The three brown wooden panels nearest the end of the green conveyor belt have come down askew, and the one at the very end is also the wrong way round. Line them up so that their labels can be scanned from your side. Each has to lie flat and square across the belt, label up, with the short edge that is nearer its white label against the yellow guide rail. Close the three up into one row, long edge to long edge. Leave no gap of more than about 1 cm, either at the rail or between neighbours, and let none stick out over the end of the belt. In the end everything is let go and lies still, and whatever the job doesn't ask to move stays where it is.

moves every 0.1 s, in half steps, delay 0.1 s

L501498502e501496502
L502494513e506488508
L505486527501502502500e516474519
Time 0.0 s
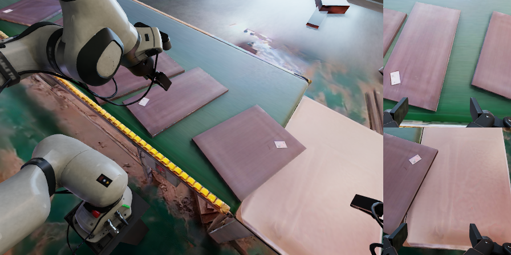C554 R624610270529587539582499442089e526562154 L481610374530587539582498442089e410561240

L508476546504504503500e529454535
L511464571505504504500e543434552
L516458593505506504500e557418572
L521458615505508506500e570404592
L527460637504508507500e584396614
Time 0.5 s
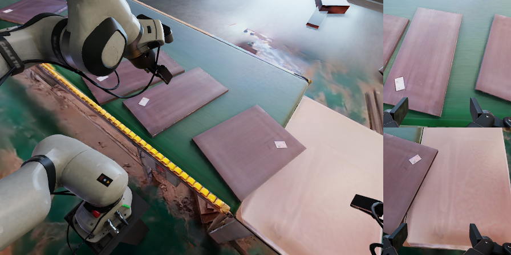C554 R624610270529587539582499442089e526562154 L481606381530587540580500441089e414555246

L531468657505510509500e593394637
L536476675505510511500e599398658
L539490694505512511500e603408679
L539506707504514512500e603422697
L537526721503514510500e601442714
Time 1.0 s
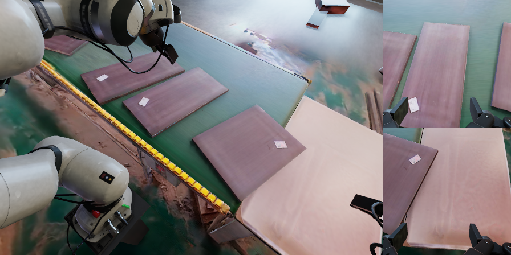C554 R624610270529587539582499442089e526562154 L485602407527586543577507436089e427540267

L533546730505514509500e596462727
L529566737506514508500e591486734
L525588737506514508500e581512737
L519606735506514508500e571536735
L511624728505514506500e559560733
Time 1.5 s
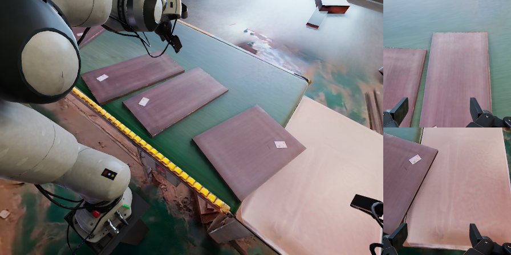C554 R624610270529587539582499442089e526562154 L487613443525587543571514431089e442535302

L502640719507514505500e548582725
L494652708508512503500e536600711
L486662692508510503500e525616694
L480666672507510501500e516626676
L476664654509508500500e506632656
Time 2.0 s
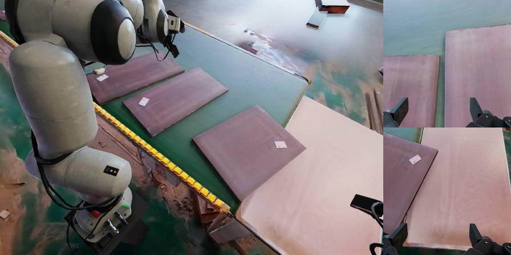C554 R624610270529587539582499442089e526562154 L484642477523588543565519426089e450548338

L473658635509508500500e501634637
L471648618509506500500e494632615
L472636600508506498500e491624597
L474616585510504497500e490614577
L479596569510504497500e491598561
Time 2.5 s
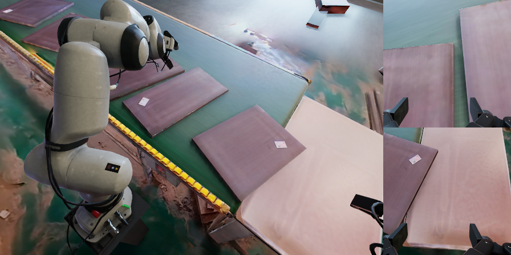C554 R624610270529587539582499442089e526562154 L476673495522588543562522424089e450569360

L486570556508502498500e492578545
L495540543507502496500e493556530
L501512533507502496500e496534518
L507494526506502495500
L508488520504502495500
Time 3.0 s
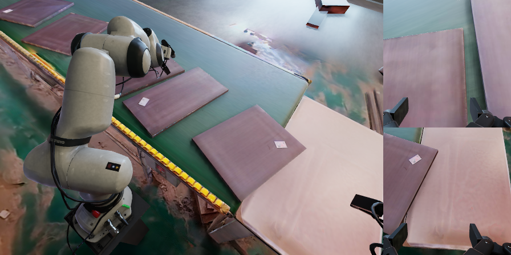C554 R624610270529587539582499442089e526562154 L473687501521587544561524424089e449580367

L508486516504500495500
L506490512
L507492510
L506494508
L506494508
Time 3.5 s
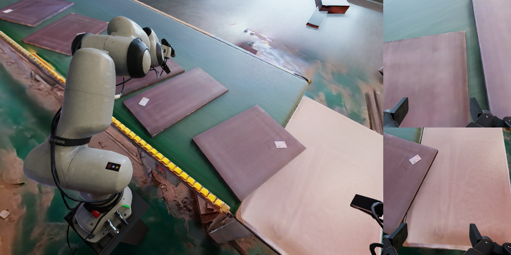C554 R624610270529587539582499442089e526562154 L473686502522586545561524425089e449581367

L505494509
L505496509
L504496507
L504496507
L504496507
L504496507
L504496507
L504496507
L503496505
L500498504
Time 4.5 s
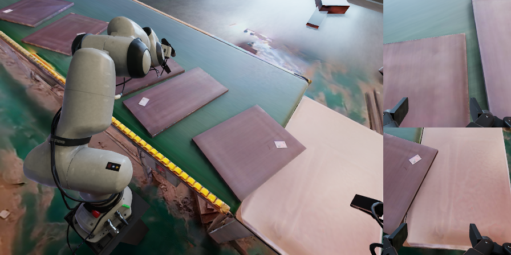C554 R624610270529587539582499442089e526562154 L474686502523586546561524425089e449581367

hold
hold
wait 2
L503520501
L506542499
L506562499
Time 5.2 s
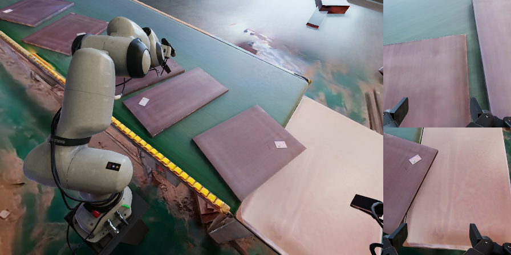C554 R624610270529587539582499442089e526562154 L474686503523586546561524425089e449582368

L509572500
L502556508
L495536516
L482516530
L474504541
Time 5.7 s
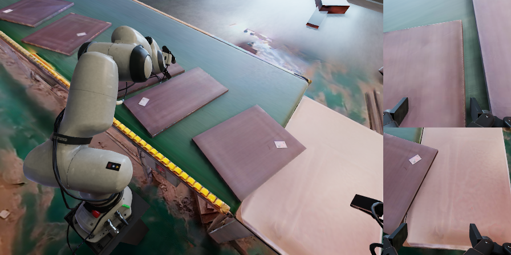C554 R624610270529587539582499442089e526562154 L474697503523586546562524425089e449589370

L463500546502496499500
L451500550500494500500
L429498554502490499500
L409498556502488499500
L392496549502486499500
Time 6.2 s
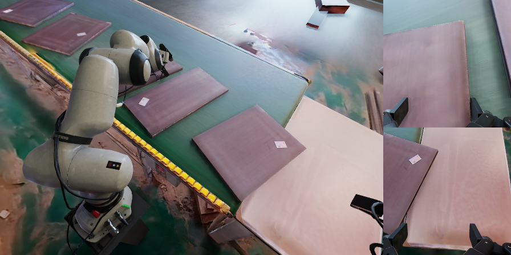C554 R624610270529587539582499442089e526562154 L469697509524585548564524427089e447594372

L385496543500484500500
L381498532500486500500
L382500525500486500500
L383500517500488500500
L384502510499490503500
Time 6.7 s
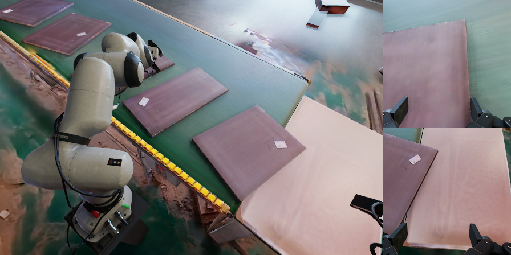C554 R624610270529587539582499442089e526562154 L452696516521583552571524433089e441599374

L386502505499492503500
L386502500501494502500
L393500497501494502500
L500500500500500500500
L500500500
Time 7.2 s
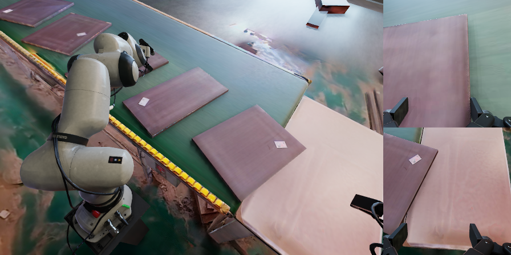C554 R624610270529587539582499442089e526562154 L439696517520582553574523437089e436600374

L516500501
L518500500
L512500501
L507500501
L506500499
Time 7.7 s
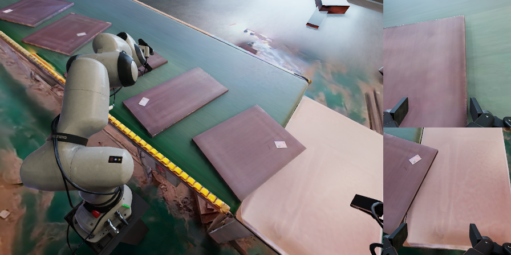C554 R624610270529587539582499442089e526562154 L440696517520582553574523437089e435600374

L506500499
L497504511501506502500
L489508522502510504500
L475504531505508504500
L466504535505504504500
L448500535508500507500
L435498531511498508500
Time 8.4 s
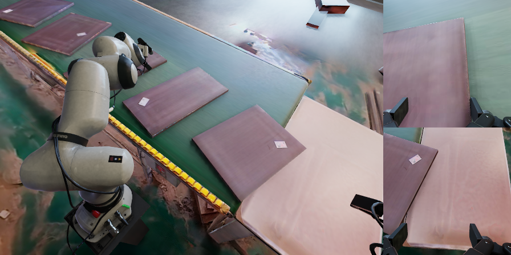C554 R624610270529587539582499442089e526562154 L438696520521581555573525436089e434604375

L425496525512498510500
L416494521513496511500
L413494518513494511500
L412494513513494511500
L416496512513494511500
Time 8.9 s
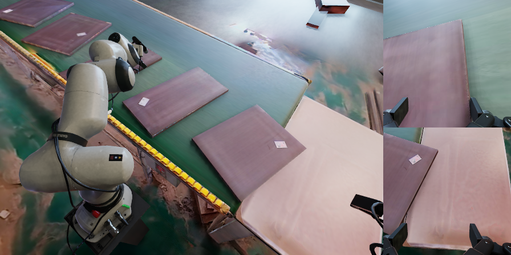C554 R624610270529587539582499442089e526562154 L428694524518577561573531439089e431609375

L417496509513494511500
L417494509513496511500
L419492508513498511500
L442476501510498511500
L500500500500500500500
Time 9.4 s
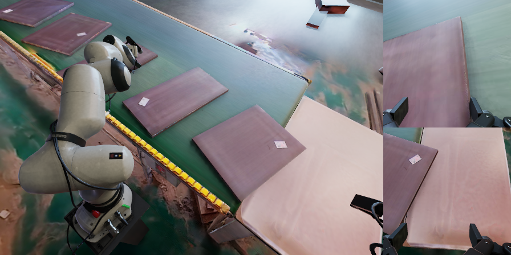C554 R624610270529587539582499442089e526562154 L419694525515574566574536443089e428610374

L500500500
L505502497
L505502497
L527464486
L547426474
L574422460495502503500
L595434444490502503500
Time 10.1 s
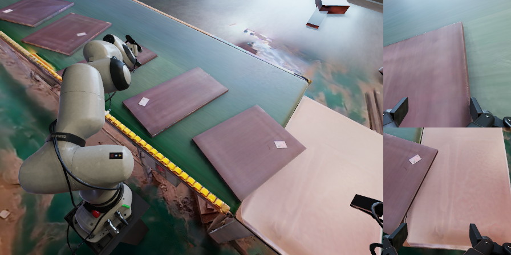C554 R624610270529587539582499442089e526562154 L420690526514572568575537445089e428607374

L606456430486502503500
L577480431486498503500
L566492428485496506500
L561496426485494506500
L569494424485494506500
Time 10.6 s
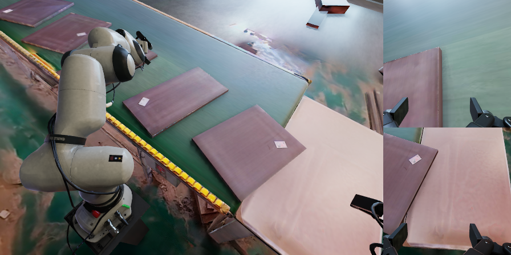C554 R624610270529587539582499442089e526562154 L437683521516574565572536441089e435594372

L559490431487494505500
L564486431487494505500
L563484430487494505500
L568482427485494506500
L557482435488494506500
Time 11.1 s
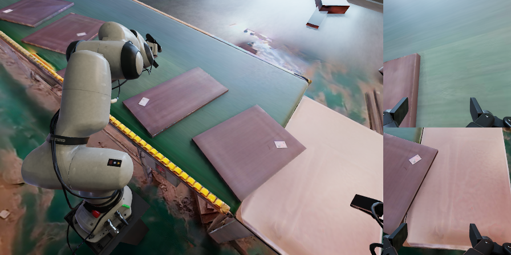C554 R624610270529587539582499442089e526562154 L451683514515577562571535439089e443587370

L560482433488494506500
L561484430488494506500
L566486428487496505500
L552486435488496504500
L554486434488496504500
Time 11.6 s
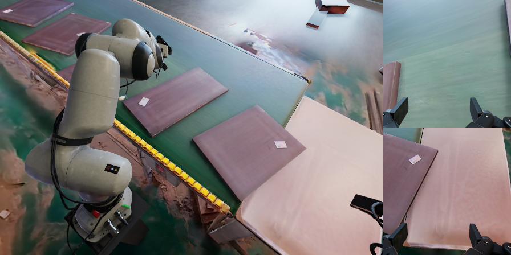C554 R624610270529587539582499442089e526562154 L466682507514580558570534437089e453581367

L554486434488494506500
L563488430486494507500
L555488436488494506500
L558488434487496505500
L556490433485496506500
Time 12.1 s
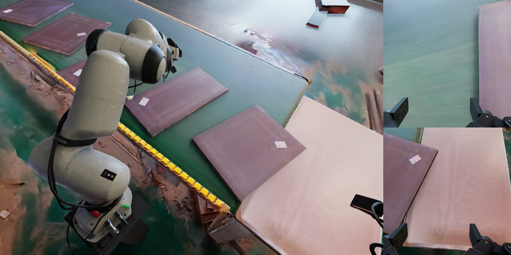C554 R624610270529587539582499442089e526562154 L481681501513582556569533436089e462578363

L558490430483496506500
L546488436486496507500
L550488436486494507500
L552490435486494507500
L557492432486494507500
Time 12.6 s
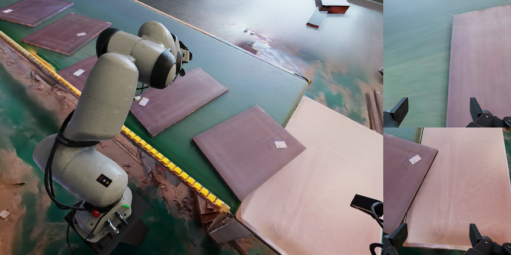C554 R624610270529587539582499442089e526562154 L495681494512584552568532434089e470576359

L545490439488494506500
L547492438488494506500
L547492438486494507500
L554492434486494507500
L542490442488494506500
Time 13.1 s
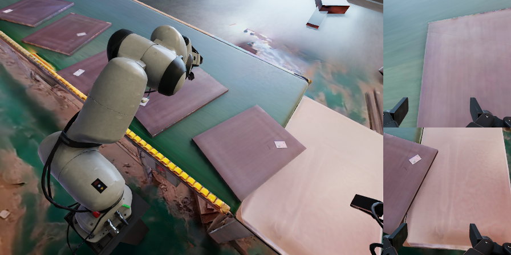C554 R624610270529587539582499442089e526562154 L509682486511587548567530432089e478575354

L546490445488494506500
L548492444488494508500
L555492445488494508500
L546490454490494507500
L550492457490494507500
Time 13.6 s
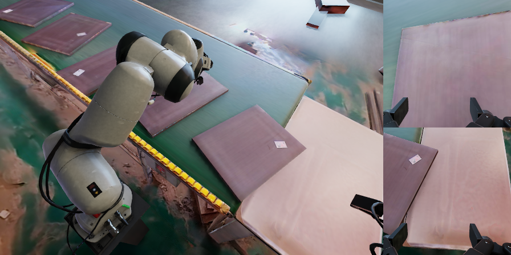C554 R624610270529587539582499442089e526562154 L523684478510589544565527429089e484575350

L551494458491492509500
L557496457489492510500
L546496467492492511500
L551500467494494510500
L552502469494494510500
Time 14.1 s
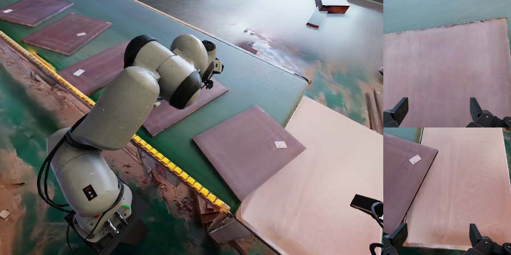C554 R624610270529587539582499442089e526562154 L536684469509592539564524427089e489576346

L554504470494492510500
L547500474494492510500
L539498480495492512500
L530496484497492511500
L521496489497492511500
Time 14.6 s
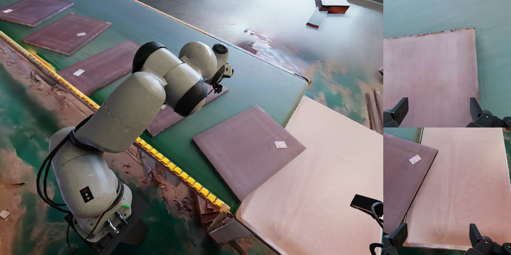C554 R624610270529587539582499442089e526562154 L549686463508593535563522426089e494579344

L514494493498492510500
L506494495498492510500
L503494496500492509500
L501492497500492509500
L498492496500492509500
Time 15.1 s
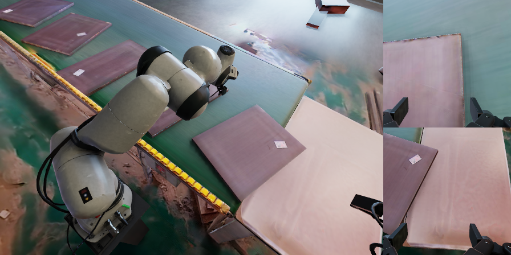C554 R624610270529587539582499442089e526562154 L555687460507594533563521425089e496581343

L498492496500492509500
L498492496500492509500
L493490499500492509500
L487490502500492509500
L483490502500492509500
